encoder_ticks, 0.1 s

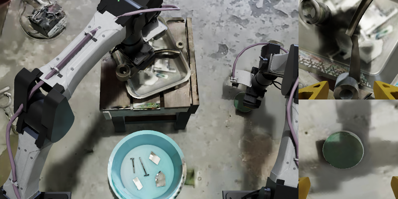R joints -13 161 93 -21 0 -84, 412 -401 107, 2 1 -100, 94 -33 2, 93. L joints -35 135 129 -77 0 11, 397 29 444, 10 -6 -99, -72 -69 -3, 47. Camera 16 -4 1201, 32 0 -95, -1 -100 0
1905,3877,3108,1803,2046,1097,93,1647,3587,3511,1176,2049,2171,47

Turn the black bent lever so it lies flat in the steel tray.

1904,3927,3133,1803,2059,1097,94,1647,3587,3511,1176,2049,2171,46
